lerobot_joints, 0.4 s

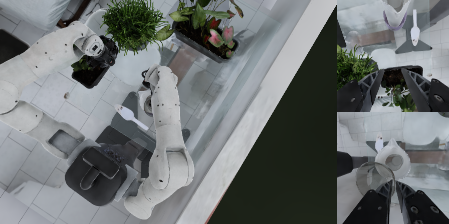R joints 50 -88 -50 -80 78 36 74, 378 -3 309, -18 -1 -98, 98 6 -18, 6. L joints 105 55 -100 -99 -53 7 -70, 390 304 337, 4 0 -100, -99 11 -4, 43. Camera 302 -111 1191, 6 4 -100, 58 -82 0
{"right_j1.pos": 50.4, "right_j2.pos": -88.4, "right_j3.pos": -49.5, "right_j4.pos": -80.3, "right_j5.pos": 78.2, "right_j6.pos": 35.6, "right_j7.pos": 73.7, "right_grip.pos": 8, "left_j1.pos": 104.9, "left_j2.pos": 54.9, "left_j3.pos": -100.4, "left_j4.pos": -99.1, "left_j5.pos": -53.0, "left_j6.pos": 7.2, "left_j7.pos": -69.7, "left_grip.pos": 54}

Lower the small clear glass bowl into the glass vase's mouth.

{"right_j1.pos": 46.6, "right_j2.pos": -93.3, "right_j3.pos": -49.5, "right_j4.pos": -72.6, "right_j5.pos": 77.6, "right_j6.pos": 35.3, "right_j7.pos": 76.5, "right_grip.pos": 0, "left_j1.pos": 104.9, "left_j2.pos": 54.8, "left_j3.pos": -100.2, "left_j4.pos": -99.1, "left_j5.pos": -53.0, "left_j6.pos": 7.1, "left_j7.pos": -69.8, "left_grip.pos": 54}
